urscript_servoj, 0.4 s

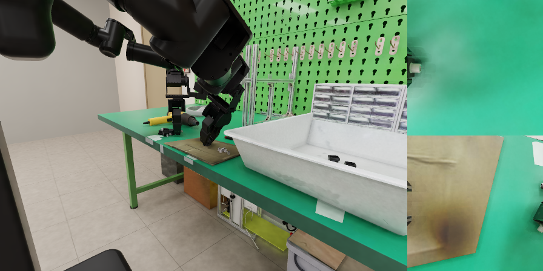R joints -42 -31 64 -82 1 29 62, 470 -84 30, -4 46 -89, 100 9 0, 26. L joints -63 16 -77 -50 95 77 26, 473 133 19, 0 0 -100, -47 -88 0, 24. Camera -11 -660 255, 60 75 -27, 78 -63 0
servoj([-0.7397, -0.5496, 1.1248, -1.4310, 0.0146, 0.5073, 1.0847]) # right
rq_move(195) # right
servoj([-1.1063, 0.2765, -1.3520, -0.8644, 1.6507, 1.3392, 0.4523]) # left
rq_move(199) # left

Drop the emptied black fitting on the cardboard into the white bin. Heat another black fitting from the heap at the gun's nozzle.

servoj([-0.7415, -0.5474, 1.1254, -1.4253, 0.0152, 0.5036, 1.0885]) # right
rq_move(255) # right
servoj([-1.1048, 0.2856, -1.3477, -0.8772, 1.6556, 1.3393, 0.4585]) # left
rq_move(255) # left
